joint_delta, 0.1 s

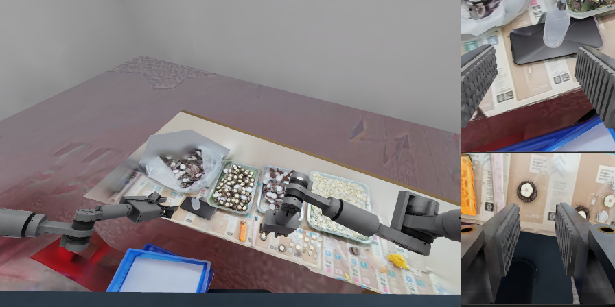R joints -67 90 45 -102 17 98 74, 356 -158 117, 18 -2 -98, -14 -99 0, 27. L joints 59 59 -11 -104 6 44 -77, 456 239 146, 52 -38 -77, -58 -81 0, 56. Torso joints 212. Base. Camera 59 -3 870, 68 0 -73, 1 -100 1

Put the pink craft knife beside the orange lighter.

done
